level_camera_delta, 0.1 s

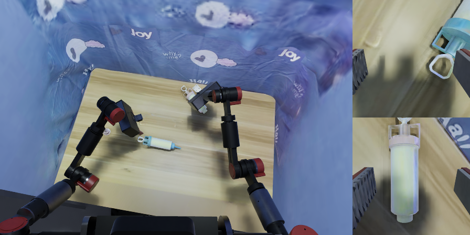R 127 1116 562, -12 89 45, 76 -21 62, 59. L -156 1152 418, 31 95 4, 37 -8 -93, 64. Camera 1238, 2 93 37, 100 -2 0

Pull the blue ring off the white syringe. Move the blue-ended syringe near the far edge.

R500504499500500500501 L543507476506531489500
